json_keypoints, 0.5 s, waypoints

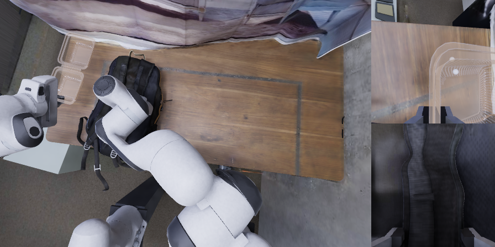R 515 278 107, 0 0 -100, -12 -99 0, 53. L 505 567 161, 43 -7 -90, 89 -14 43, 2. Camera 356 18 883, 15 2 -99, 12 -99 0
{"right": {"points": [514.8, 277.6, 226.8, 519.0, 313.6, 106.8, 510.1, 241.4, 106.9]}, "left": {"points": [453.8, 575.9, 269.2, 514.8, 565.6, 165.8, 495.5, 568.6, 156.4]}}

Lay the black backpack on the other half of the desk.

{"right": {"points": [514.4, 277.2, 237.9, 515.3, 292.7, 117.8, 511.6, 261.0, 117.9]}, "left": {"points": [453.7, 576.1, 269.1, 513.9, 565.9, 165.4, 496.1, 568.7, 156.7]}}
